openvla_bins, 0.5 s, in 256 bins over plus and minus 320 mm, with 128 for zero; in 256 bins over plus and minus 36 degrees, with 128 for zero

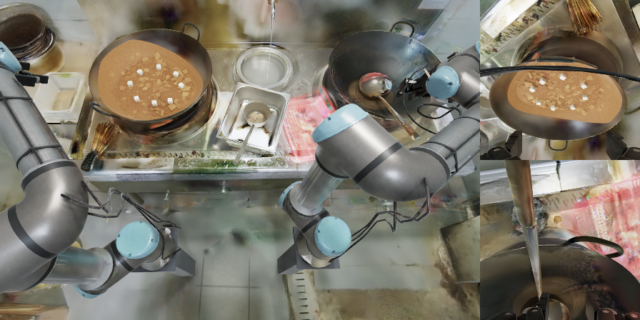R 613 -241 985, -11 13 99, -98 -19 -9, 42. L -600 -259 792, 43 -16 89, -81 -51 29, 88. Camera 1086, 1 -46 -89

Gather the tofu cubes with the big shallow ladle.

135 129 137 127 127 130 124 118 124 127 134 138 141 255
